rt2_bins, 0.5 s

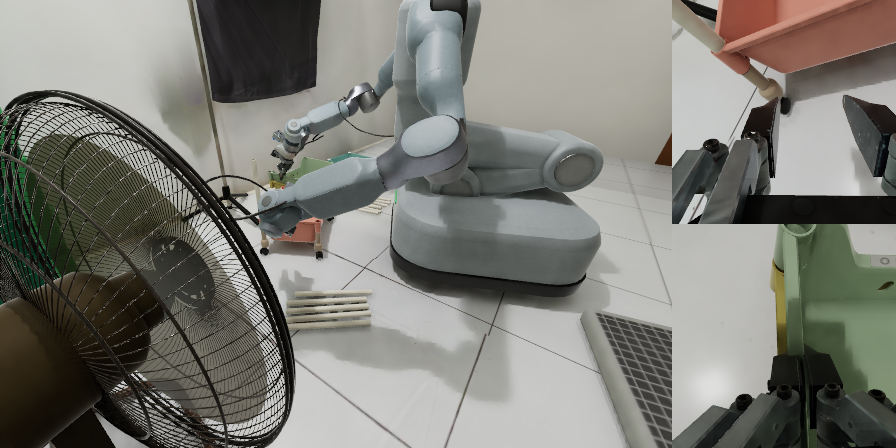R 600 -272 128, 39 -29 -87, -36 -92 15, 3. L 403 267 170, 32 -71 -62, -91 -6 -40, 40. Camera 76 1033 657, 16 -85 -50, -98 -19 0

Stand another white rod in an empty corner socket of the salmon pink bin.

0 128 128 128 128 128 128 255 79 158 105 201 118 62 170
